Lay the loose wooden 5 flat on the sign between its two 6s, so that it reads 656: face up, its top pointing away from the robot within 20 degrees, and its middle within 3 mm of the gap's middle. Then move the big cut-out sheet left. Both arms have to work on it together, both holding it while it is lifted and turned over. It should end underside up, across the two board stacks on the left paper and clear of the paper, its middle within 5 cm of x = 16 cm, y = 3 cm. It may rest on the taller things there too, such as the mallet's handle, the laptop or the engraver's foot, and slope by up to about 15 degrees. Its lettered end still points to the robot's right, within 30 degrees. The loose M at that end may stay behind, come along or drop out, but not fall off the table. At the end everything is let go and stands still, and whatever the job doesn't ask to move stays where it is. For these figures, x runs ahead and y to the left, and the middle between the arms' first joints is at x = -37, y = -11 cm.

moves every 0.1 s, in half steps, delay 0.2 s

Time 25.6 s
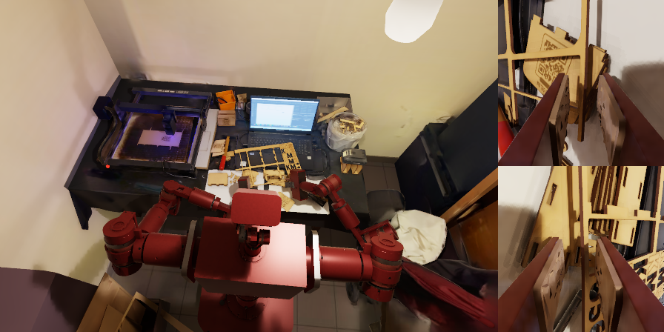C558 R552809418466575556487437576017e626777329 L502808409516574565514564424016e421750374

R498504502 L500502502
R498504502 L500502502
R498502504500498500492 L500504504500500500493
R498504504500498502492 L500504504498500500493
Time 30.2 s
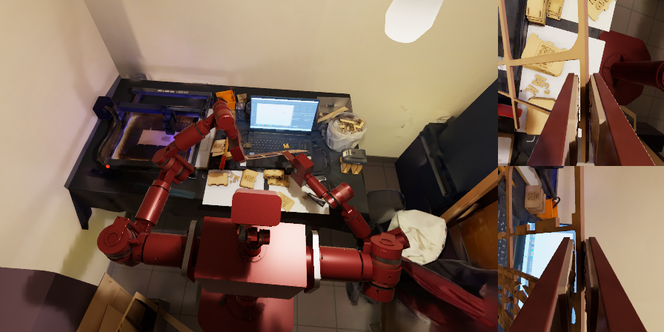C558 R541748421447512584499401514004e630775328 L494748411529595492512488401005e418713388

R464488503464504497497 L465488519544504505500
R460488503459504495497e407470588 L460486521551506506500
R458490503459504495497e400462584 L458490525553506506500
R458494503458504495497 L460494527552506504500
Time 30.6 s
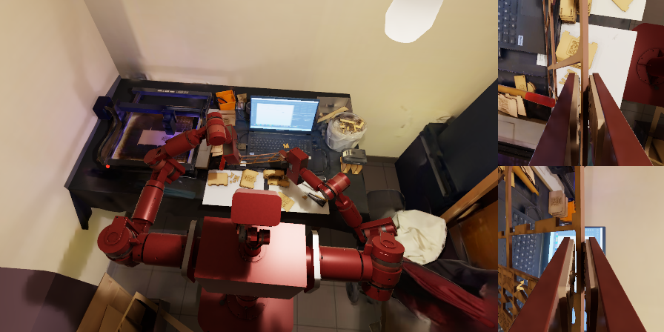C558 R534746421450537579498409541004e617770343 L487746415526594524507523403004e408716388

R458498507458504495497 L462500529554506502500
R461502511460504497497 L462502531554506500500
R461510513460504499497e409456537 L463508535552508496500
R463514515458504499497e408458527 L465512539552508494500e431576469
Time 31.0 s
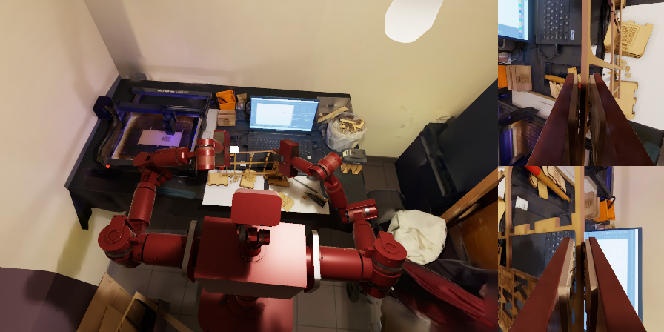C558 R527747423454558567498424565004e601761355 L480745421526580554501556417005e397722386

R461520517456504499497 L465518541552508496500e430590457
R463522519460502497497 L467522539552508494500
R467518517466502499497 L471520534544506495500
R471516514470502498497e447456512 L474518528538506497500
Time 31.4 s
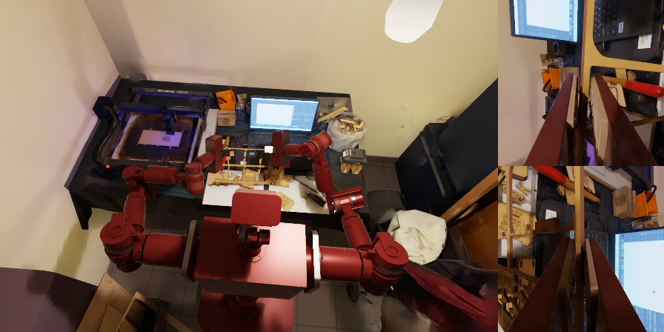C558 R519752428457578545502451587004e584750362 L472749430534549580499586448005e382737377

R481510512478502500497e452468504 L481512520528504496500e460554451
R484508505486500499497 L485510513518502497500e477548460
R492504503492498501497 L492506507508500497490
R496500498
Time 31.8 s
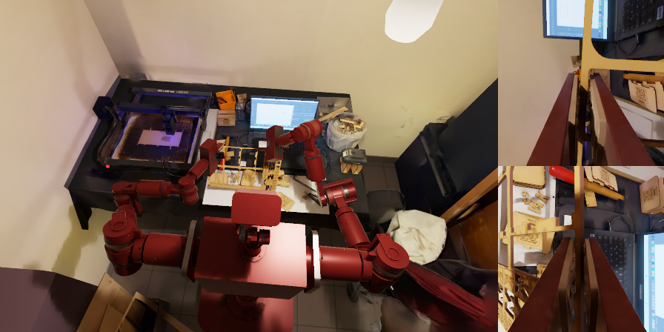C558 R515755430458584533503465593004e577744364 L469751434538533587498594465005e373746369

hold
hold
hold
hold
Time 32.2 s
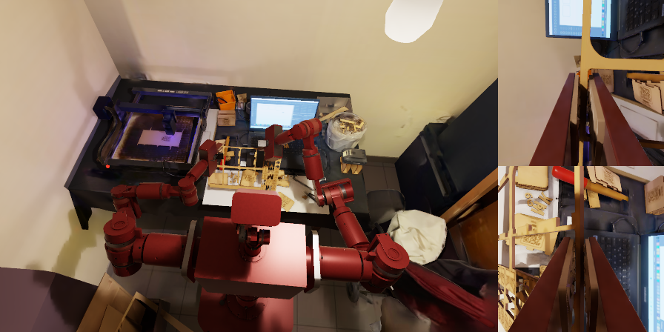C558 R515754430457584532503465594004e575743363 L468752434537533587499594465004e372748368

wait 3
R494510506504502500509 L495510508492502501497
R489518515 L489520517484502501497
R482534525506502500500 L482532527474502502497
R477544536510502499500 L475544536466504503497e484476505
R469556543512504501500 L471556544458504503498e487470509
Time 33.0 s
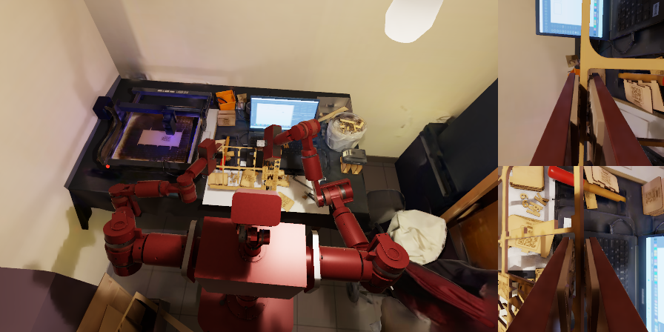C558 R513758433457583536503462592005e574745362 L467756437538543582498589454004e371745369

R468564547514504501500 L470566549452504504498
R470572549512502499500 L470570549452504504498
R472576548510502499500 L472574546452504502498
R476580546508502499500 L475580544450502502498
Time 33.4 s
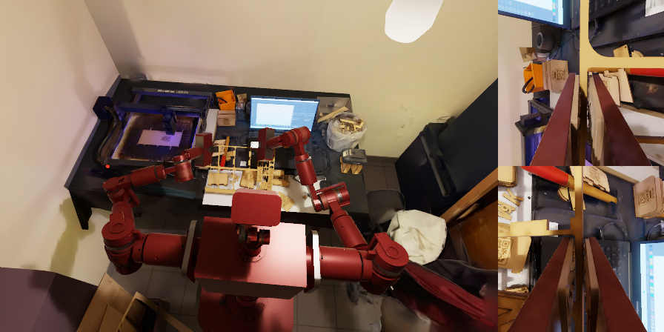C558 R506771443458579544505454589004e572748360 L460770447539569562495568427004e370737373

R478586546508502499500 L479584544450502504498
R481576540508502499500 L485574537456502503498
R485566533506502500500 L488562529464502501498
R492554521 L495552516482502499498e553510514
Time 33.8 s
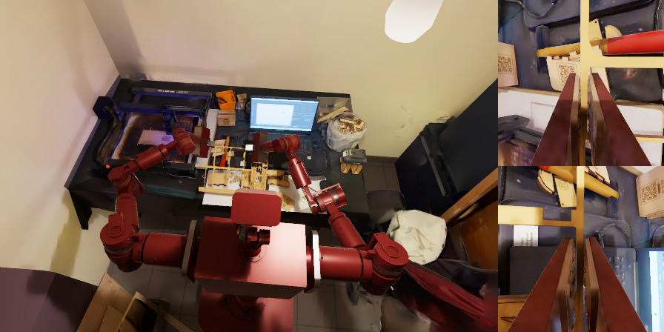C558 R501790453459576550507448585005e569750358 L454789457537588530492535407004e379731379

R497546508 L502544506
R500540504 L502540504500500500514
R500534504 L500534504
R500526504 L500530502500502502495
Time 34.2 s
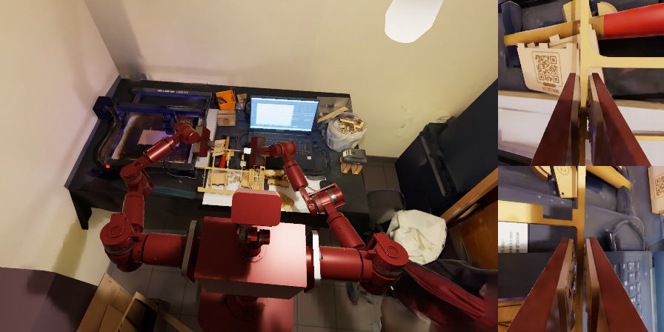C558 R500799455459576550507447585004e567749357 L454798459538589526493531405014e386732381

R498522504 L500524500500504502490
R498518502 L500518500
R500514500 L500514502
R500510502 L500512502
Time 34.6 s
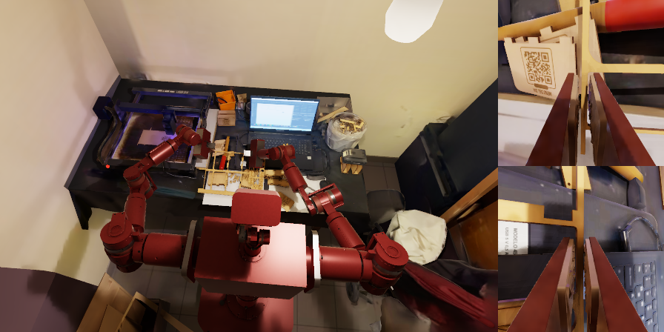C558 R500804456459576550507448585005e566749357 L453802460537589526493530405005e388734381

R500508502 L500508500
R500504500 L500504500
hold
hold
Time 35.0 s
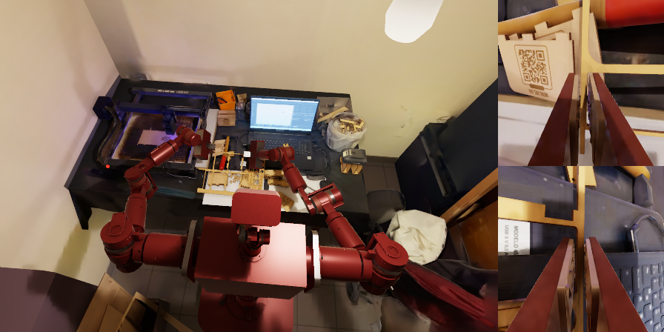C558 R500805456459576550507448585005e566749357 L453804460537589526493530405004e388735381

hold
R500500502500500500514 L502500500500502500507
R500500502500500500507 L502500500500500500507
hold
hold
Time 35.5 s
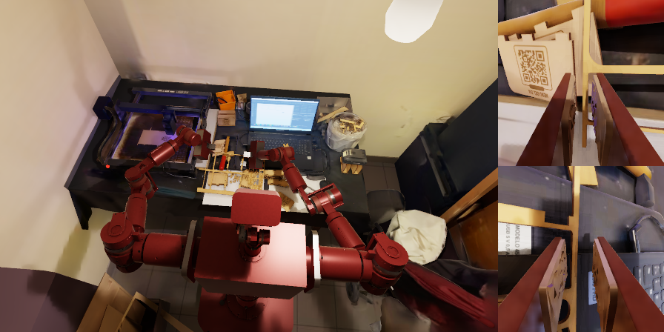C558 R500806456459576550507448585013e566749357 L453804460537589526493530405011e388735381

hold
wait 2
R500500498 L500500500
R502498498 L498498498
R506492496500500500505 L496492496500500500506
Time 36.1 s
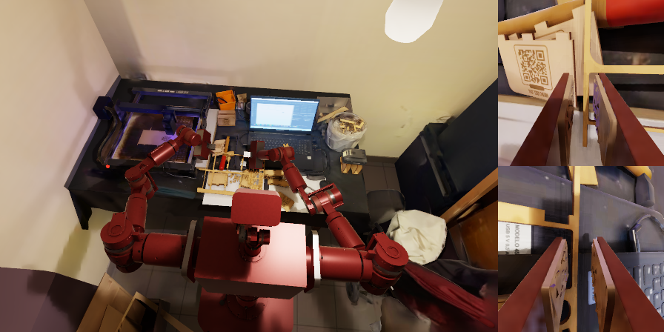C558 R499805456459576550507447585013e566749357 L454804460537589526493530405011e388735381

R507488491500500500505 L494486496500500500506
R515476481500500500505 L485468491500500500505
R524462472 L479450486
R558458443500500498505 L453442468500500500505
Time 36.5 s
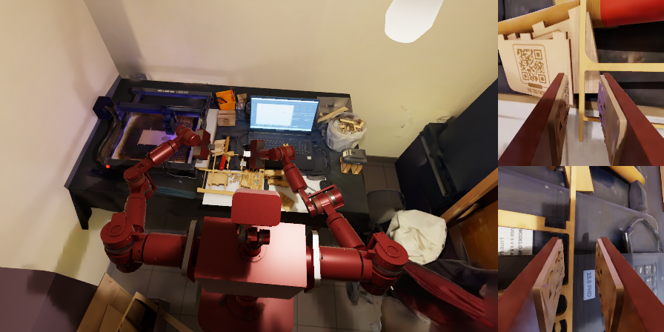C558 R501800453458575551507447585020e570755354 L452800458537589525492530405020e382733379

R588458419 L432442449
R599464410498500500505 L420444446500500500505
R599462412 L421444444500500500505
R586468425 L434452451e433500459
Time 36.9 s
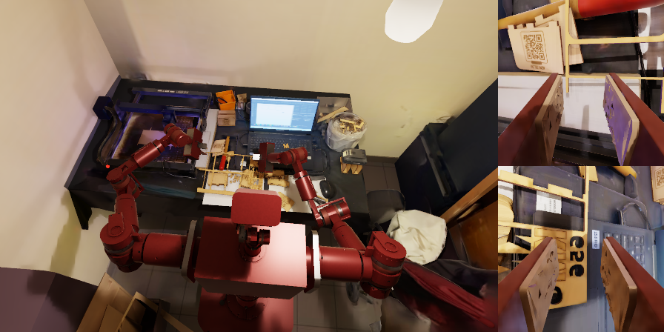C558 R518790437459576551506447584027e581767347 L438787448537589525492530405027e368731374

R571474438 L445460460e449502464
R549480456 L462474471
R534488469 L472484480
R517494485 L487490491
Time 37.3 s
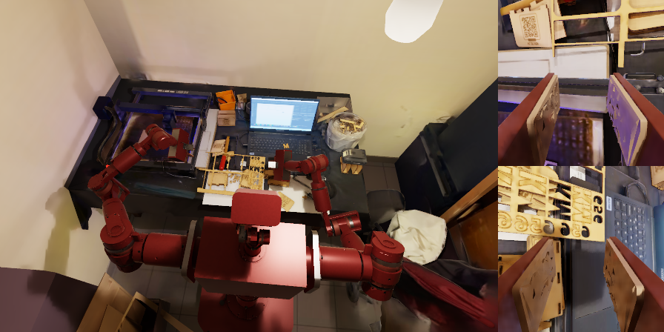C558 R531785427459576551506447585027e589773342 L428780441537589525492530405028e358730369

R504498496 L496498498
hold
hold
hold
